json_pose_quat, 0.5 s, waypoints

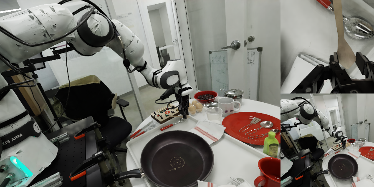R 685 135 72, 0 0 -100, 85 53 0, 36. Camera 259 -473 548, 28 90 -34, 89 -38 -27
{"arm": {"position": [0.685, 0.135, 0.072], "rotation": [0.000, 0.486, 0.874, 0.002], "gripper": 0.036}}

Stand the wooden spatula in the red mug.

{"arm": {"position": [0.668, 0.045, 0.152], "rotation": [0.054, 0.489, 0.870, -0.035], "gripper": 0.000}}
